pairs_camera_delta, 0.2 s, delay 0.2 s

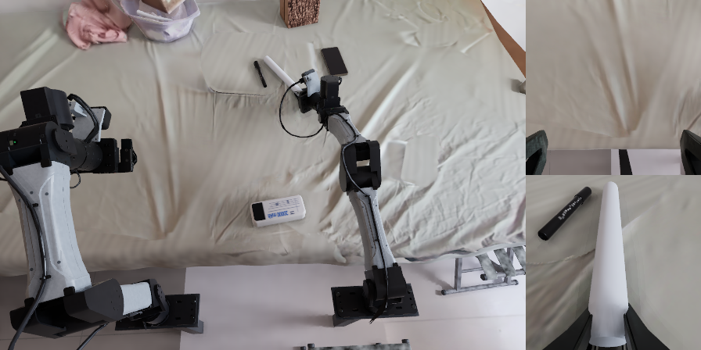R 134 -304 1176, -49 -48 73, 84 -47 26, 20. L -334 -35 698, 1 2 100, 100 -5 -1, 98. Camera 889, -3 -50 -87

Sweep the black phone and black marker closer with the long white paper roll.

R: position x=-50 y=+29 z=-8 rotation rx=-2.3 ry=-4.0 rz=-10.9 grip=-20
